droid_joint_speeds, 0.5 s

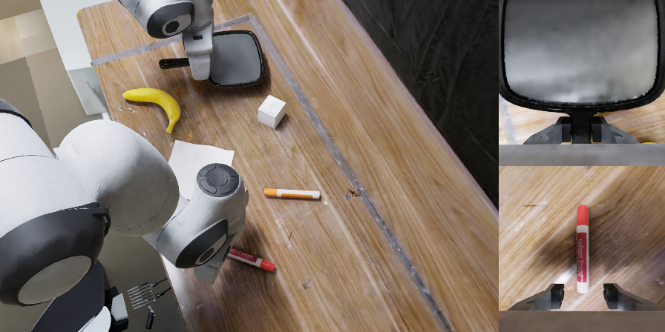R joints 7 23 6 -145 -12 167 114, 432 -130 41, 0 -1 -100, -70 -72 1, 47. L joints 3 32 7 -121 -5 151 73, 557 354 59, -3 2 -100, -25 -97 -1, 21. Camera 318 -509 1042, 21 46 -86, 92 -40 0

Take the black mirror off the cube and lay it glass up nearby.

[0.00, 0.01, 0.00, 0.01, 0.00, 0.00, 0.00, 0.40, 0.01, 0.00, -0.01, 0.00, 0.01, 0.00, 0.00, 1.00]
